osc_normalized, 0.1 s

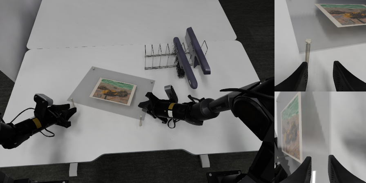R 309 -36 52, 41 70 -58, -40 -43 -81, 21. L 317 270 52, 62 -57 -53, -58 -80 18, 33. Camera 16 7 701, 49 -3 -87, -5 -100 0

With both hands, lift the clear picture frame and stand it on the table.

[0.000, 0.000, 0.000, 0.000, 0.000, 0.000, 0.67, -0.013, 0.002, 0.019, -0.074, 0.071, 0.031, 0.24]
